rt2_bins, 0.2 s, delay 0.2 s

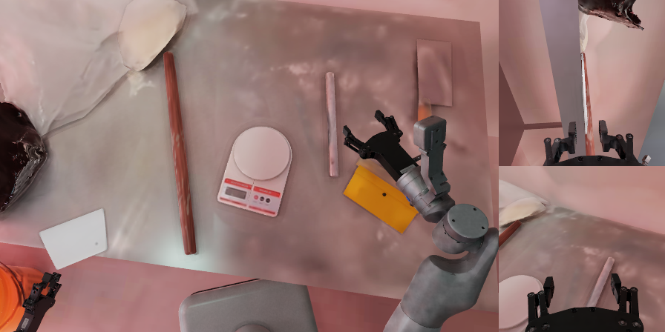R 465 -326 210, 92 25 -29, 26 -97 -1, 70. L 309 421 3, 86 -50 1, -1 1 100, 28. Camera 230 -39 877, 28 -6 -96, -20 -98 0

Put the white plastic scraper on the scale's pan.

0 128 128 128 128 128 128 0 128 128 128 128 128 128 153
